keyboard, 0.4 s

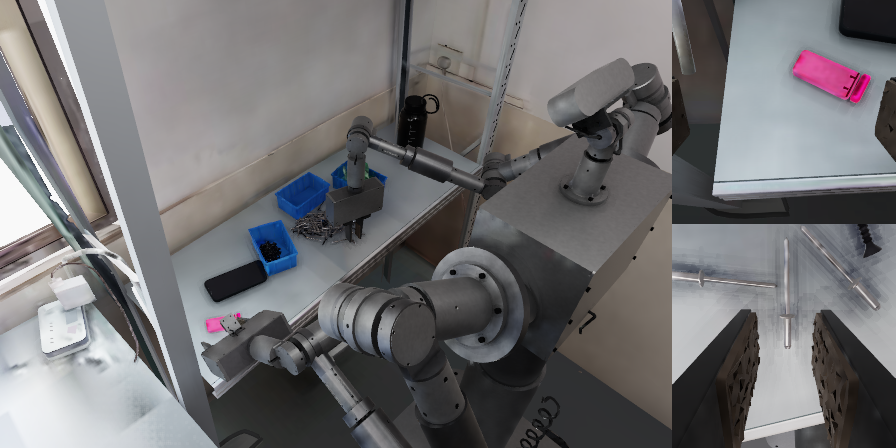R 48 944 971, 0 100 0, 88 0 47, 21. L -230 856 582, -54 62 56, 72 0 69, 78. Camera 977, 0 68 73, 100 0 0

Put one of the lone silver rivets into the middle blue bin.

R> a1 f6 x1
